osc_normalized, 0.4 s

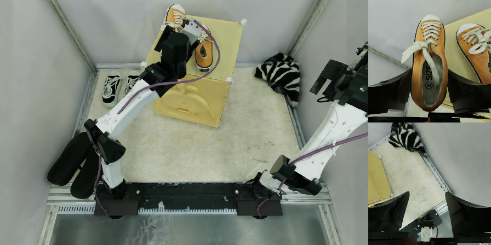R 225 -465 417, 63 -42 -65, -56 -83 0, 85. L 447 48 444, 100 3 -7, -1 -87 -50, 69. Camera -172 -5 945, 49 2 -87, 0 -100 -2

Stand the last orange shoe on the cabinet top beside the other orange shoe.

[0.000, 0.000, 0.000, 0.000, 0.000, 0.000, -1.00, 0.048, -0.004, -0.031, -0.348, -0.004, 0.000, 0.33]
